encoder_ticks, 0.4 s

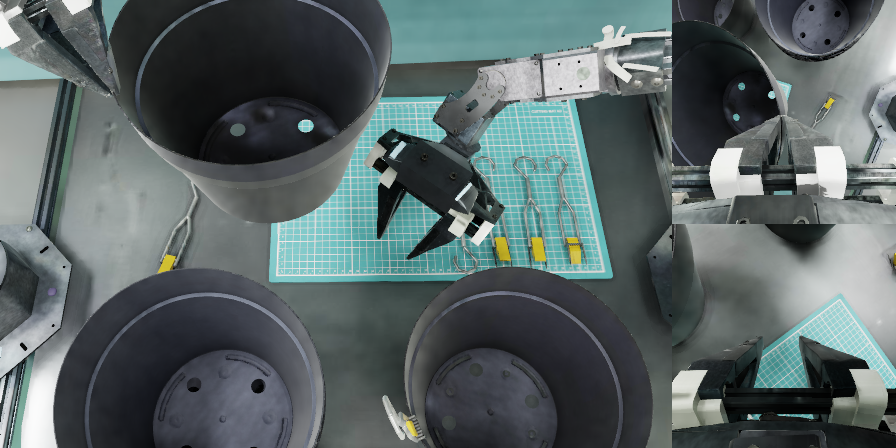R joints -19 6 24 43 49 -101, 30 -46 125, -39 44 -81, 59 79 14, 38. L joints 26 -21 -4 -23 102 93, 45 201 392, -27 -33 -91, -30 92 -24, 1. Camera -275 16 767, 45 1 -89, -1 -100 -2
1832,2113,2322,2541,2602,903,38,2347,1814,2004,1784,3212,3104,1

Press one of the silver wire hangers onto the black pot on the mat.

1799,2094,2346,2439,2605,868,38,2402,1836,2093,1788,3125,3160,0
